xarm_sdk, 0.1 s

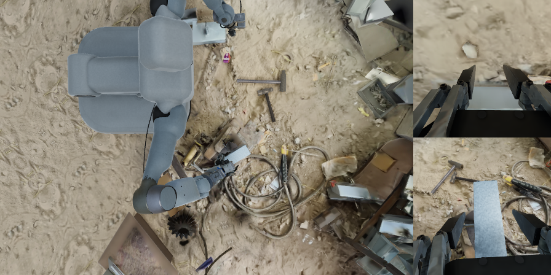R 267 -419 383, 56 32 -77, 50 -87 0, 75. L 304 294 65, 22 -1 -98, 2 -100 1, 43. Camera 162 -244 2022, -2 -4 -100, 100 -2 -2
right.set_servo_cartesian([267.2, -418.9, 383.2, 179.9, -40.0, 29.9])
right.set_gripper_position(626)
left.set_servo_cartesian([304.3, 293.6, 65.1, 179.2, -12.7, 1.2])
left.set_gripper_position(359)

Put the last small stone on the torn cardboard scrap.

right.set_servo_cartesian([267.0, -419.0, 383.0, 179.9, -40.0, 29.9])
right.set_gripper_position(635)
left.set_servo_cartesian([320.1, 316.6, 66.1, 179.6, -10.2, 18.0])
left.set_gripper_position(367)
